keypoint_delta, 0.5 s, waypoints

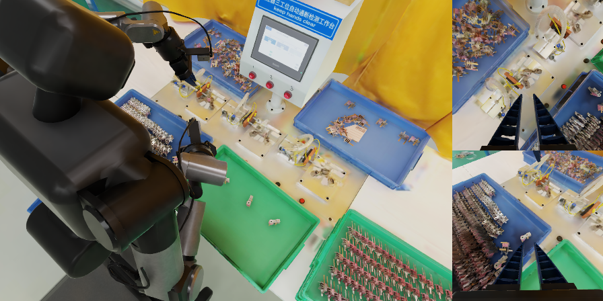R -102 871 513, -15 73 66, 98 1 20, 21. L -122 831 788, 39 92 3, 8 0 -100, 22. Camera 959, 0 86 50, 100 0 0

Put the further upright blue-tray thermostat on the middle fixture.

R488543536496504496504502499 L500500500500500496500500505
